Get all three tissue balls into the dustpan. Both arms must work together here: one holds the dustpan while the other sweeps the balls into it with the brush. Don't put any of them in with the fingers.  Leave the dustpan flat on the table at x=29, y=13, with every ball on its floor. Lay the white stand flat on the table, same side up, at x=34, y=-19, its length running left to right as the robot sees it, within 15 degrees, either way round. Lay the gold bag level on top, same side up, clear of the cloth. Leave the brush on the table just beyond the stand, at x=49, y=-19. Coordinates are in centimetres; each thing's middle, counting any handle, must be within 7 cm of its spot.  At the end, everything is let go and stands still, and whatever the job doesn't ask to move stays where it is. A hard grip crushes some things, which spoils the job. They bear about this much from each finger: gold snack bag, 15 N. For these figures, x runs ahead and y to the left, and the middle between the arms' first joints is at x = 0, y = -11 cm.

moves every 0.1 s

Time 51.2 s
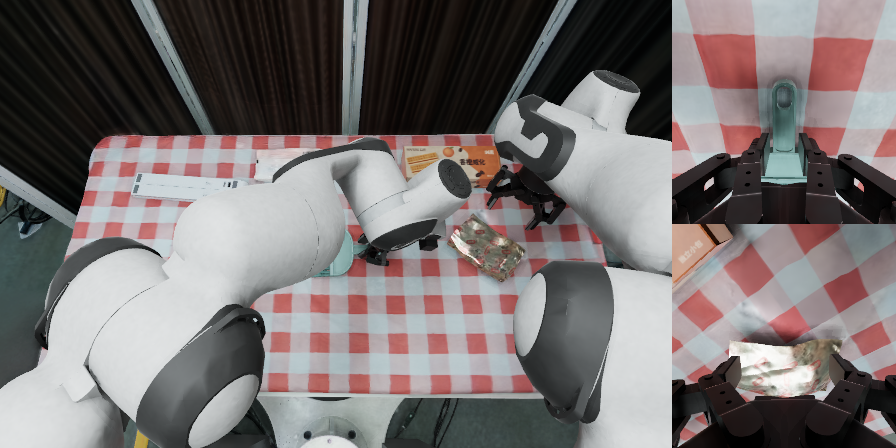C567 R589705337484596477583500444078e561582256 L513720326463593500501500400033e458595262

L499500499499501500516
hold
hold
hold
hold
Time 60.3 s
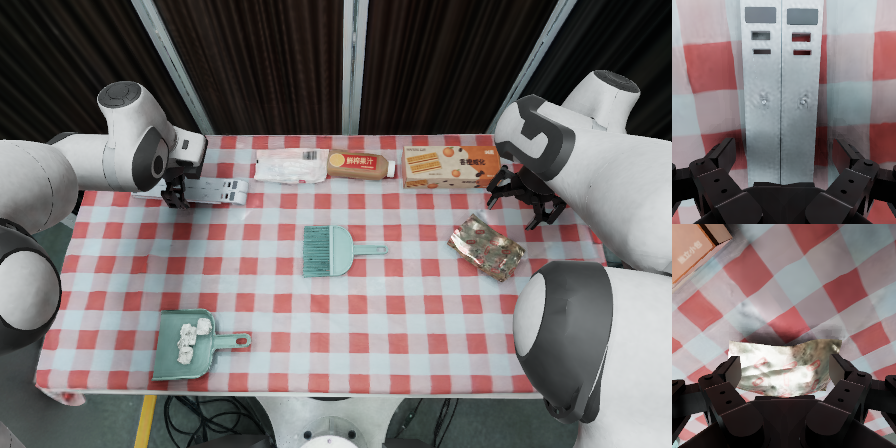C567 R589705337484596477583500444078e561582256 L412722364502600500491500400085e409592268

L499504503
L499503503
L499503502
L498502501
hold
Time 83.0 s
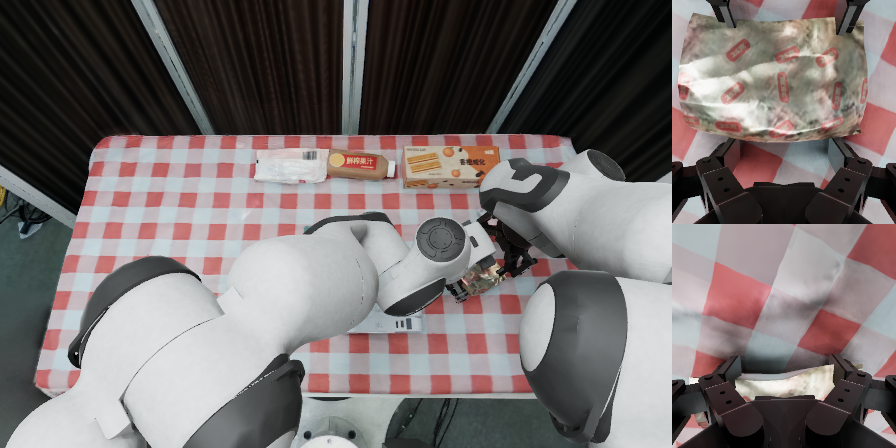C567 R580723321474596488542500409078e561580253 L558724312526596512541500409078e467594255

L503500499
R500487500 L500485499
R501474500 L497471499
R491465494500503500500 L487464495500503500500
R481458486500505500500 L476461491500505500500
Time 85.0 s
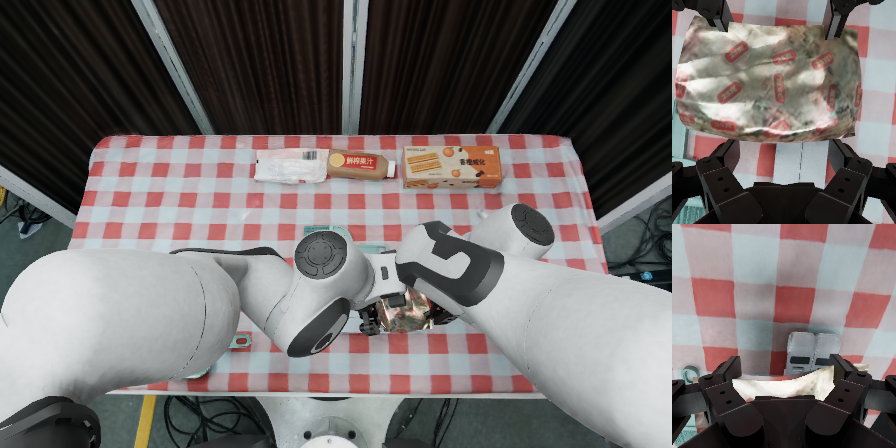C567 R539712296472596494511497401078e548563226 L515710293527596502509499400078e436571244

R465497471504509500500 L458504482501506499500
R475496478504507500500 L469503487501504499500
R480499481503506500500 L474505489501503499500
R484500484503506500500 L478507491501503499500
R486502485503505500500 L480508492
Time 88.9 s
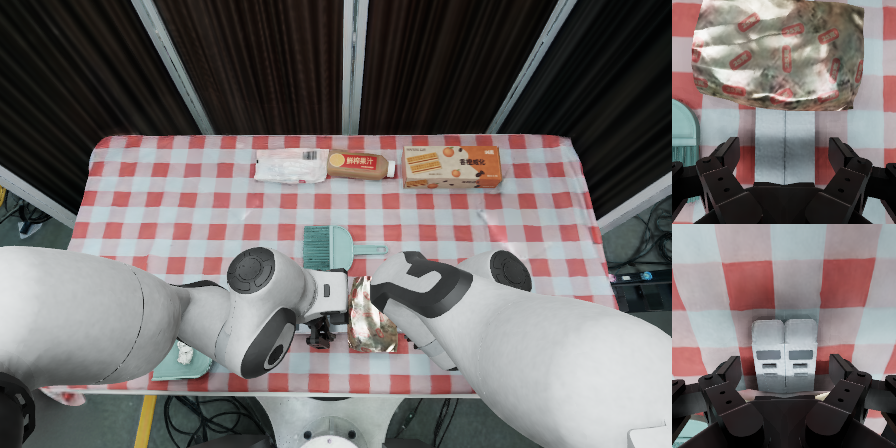C567 R534718288473596501501501400078e545563225 L496715288531595499501498400078e424570244

R513443495 L478449494
R512424493 L474438495502500504500
R510436490 L473453495502500505500e471479439
R508455486 L475467495501499505500e477486454
R506478482 L478479496501498504500e482491467
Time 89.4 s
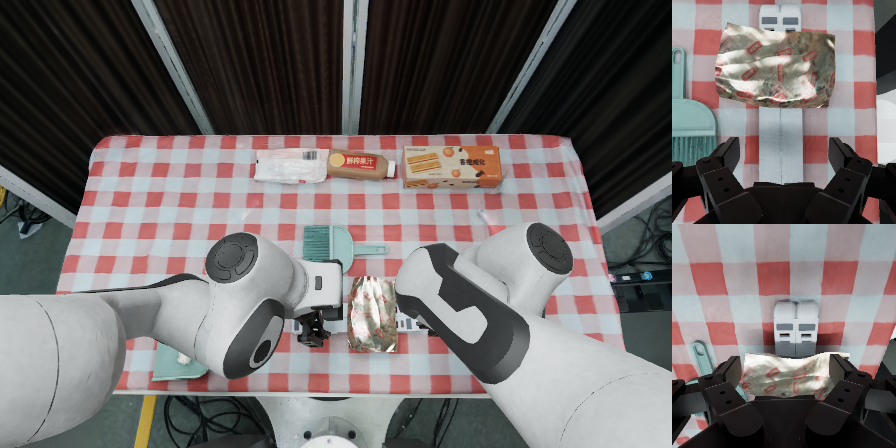C567 R537699291470595502501503400078e549559207 L493700287531595498499498400078e416563230

R506495481497501498500 L482488498501498503500e487495479
R506501483496501498500 L486497499502499503500
R505501488497501498500 L491501498
R503497495 L494502497
R501495499 L494502498
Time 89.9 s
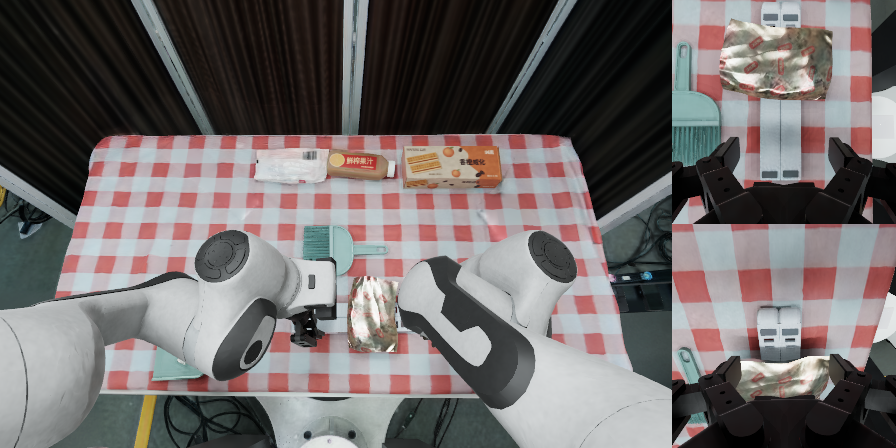C567 R538700287472596499500499400078e549559203 L491698287530595499500499400078e414562225

R499494501 L493502499
R499496501 L494501500
R499498500 L496501501
hold
hold
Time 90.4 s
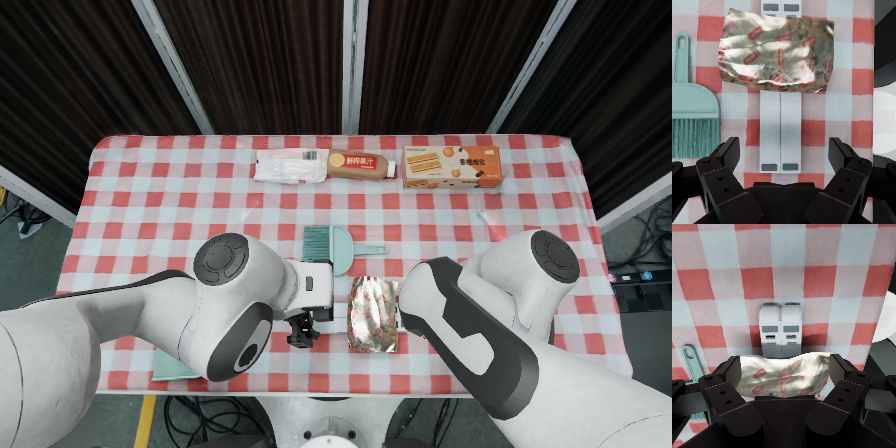C567 R538698287472596500500500400078e549559201 L489699287528596500500500400078e414562225

L502499500
hold
hold
hold
hold
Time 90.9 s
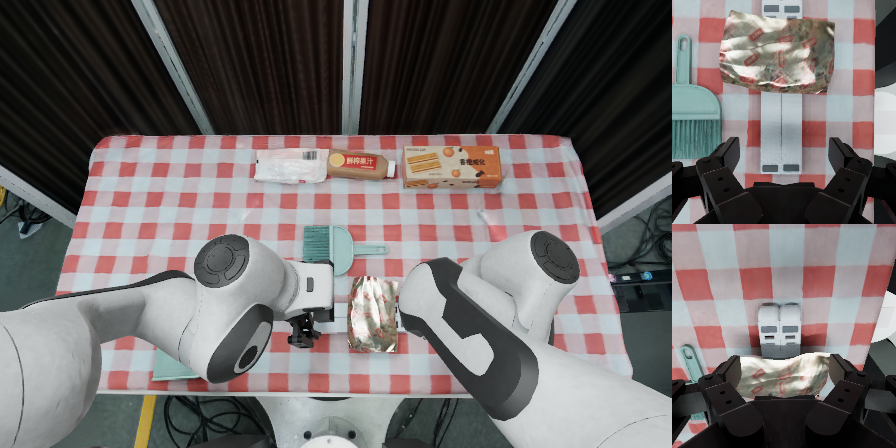C567 R538698287472596500500500400078e549559201 L489699287528596500500500400078e414562225

hold
hold
hold
hold
hold
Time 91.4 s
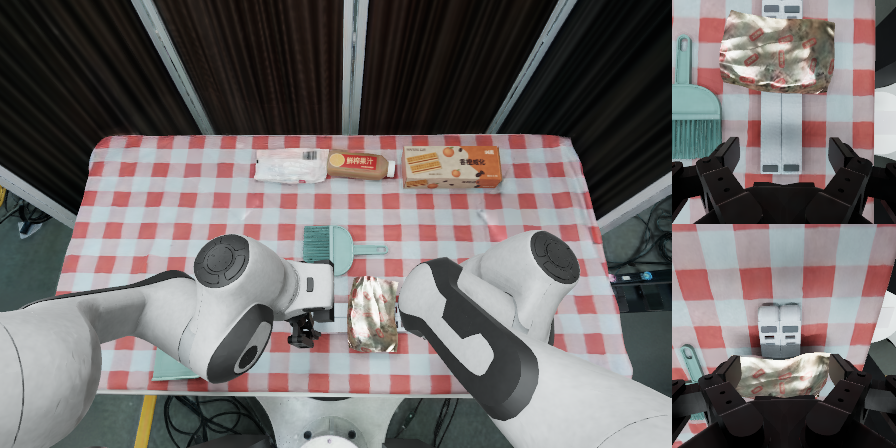C567 R538698287472596500500500400078e549559201 L489699287528596500500500400078e414562225

hold
hold
hold
hold
hold
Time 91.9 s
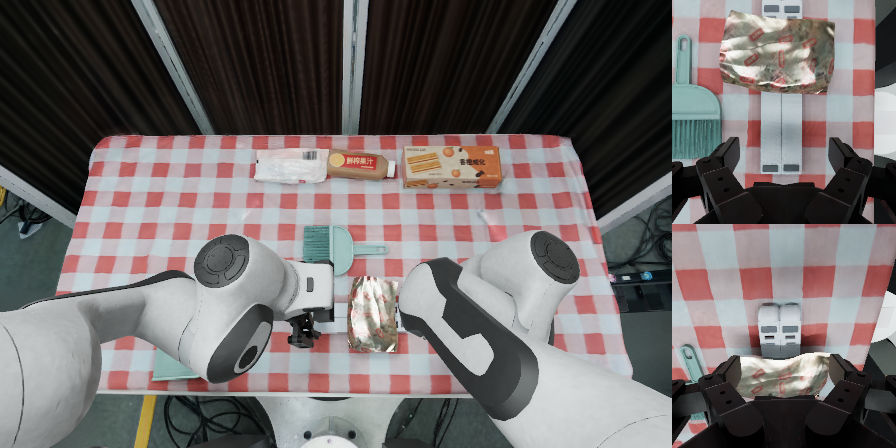C567 R538698287472596500500500400078e549559201 L489699287528596500500500400078e414562225

done
